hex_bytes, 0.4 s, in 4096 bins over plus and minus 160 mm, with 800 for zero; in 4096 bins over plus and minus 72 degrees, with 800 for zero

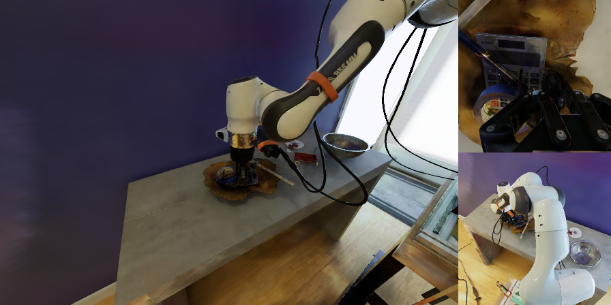R 31 384 404, 0 100 0, 2 0 -100, 26. Camera 445, -2 53 85, 100 3 0

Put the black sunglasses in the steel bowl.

806803565800800800FEC
